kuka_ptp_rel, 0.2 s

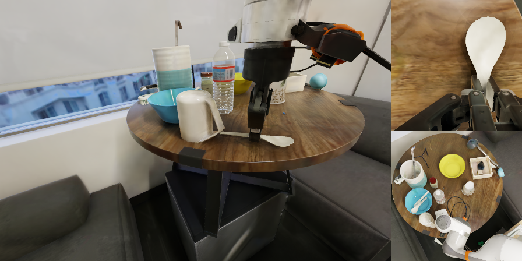R joints 19 -16 13 -144 4 130 1, 371 232 18, 1 0 -100, -49 87 0, 12. Camera 205 489 191, 74 -48 -48, -57 -82 -7

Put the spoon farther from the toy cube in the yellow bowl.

PTP_REL {A1 -0.06, A2 -3.14, A3 -1.09, A4 0.14, A5 0.12, A6 -3.33, A7 -1.19}
GRIP(0.1)
